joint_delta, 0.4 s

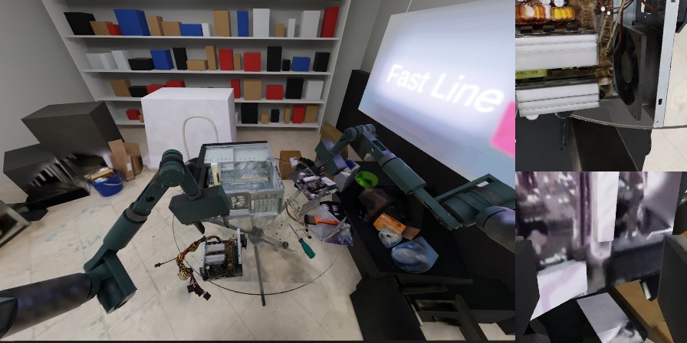R joints -22 72 50 -48 40 75 -95, 815 -318 176, 47 5 -88, 82 34 46, 42. L joints -124 -93 137 -113 -36 123 -76, 464 143 187, 3 -21 -98, 13 -97 21, 79. Torso joints 0. Base. Camera 104 2 695, 80 -1 -61, 0 -100 1

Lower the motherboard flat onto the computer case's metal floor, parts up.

R471437494409517528536500 L500500500500500500500501 B507502521
